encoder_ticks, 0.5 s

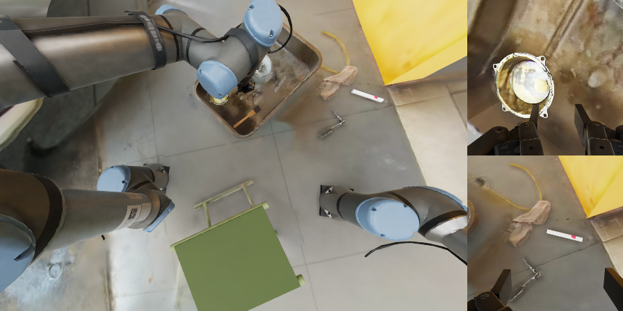R joints -73 -53 -112 -77 82 16, 369 -492 422, 49 0 -87, -2 -100 -1, 87. L joints -124 -105 -104 -63 109 -29, 420 83 128, 15 28 -95, -9 -95 -30, 37. Camera 87 8 641, 11 7 -99, 12 -99 -6
1221,1446,774,1174,2982,2227,87,634,852,863,1334,3284,1718,37

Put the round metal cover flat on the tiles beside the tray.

1221,1446,774,1174,2982,2227,87,641,838,844,1370,3285,1726,37
